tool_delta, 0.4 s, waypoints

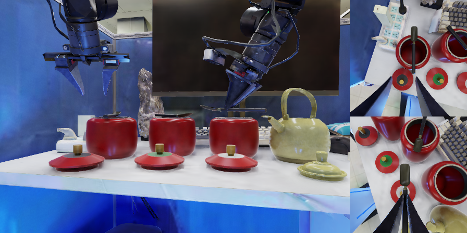R 116 -14 483, -43 85 29, 55 0 83, 9. L -183 -44 507, -3 87 50, 100 0 6, 50. Camera 116, 0 3 100, 100 -1 0

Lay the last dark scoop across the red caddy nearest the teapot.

R523569498482498530491 L500500500500500500499
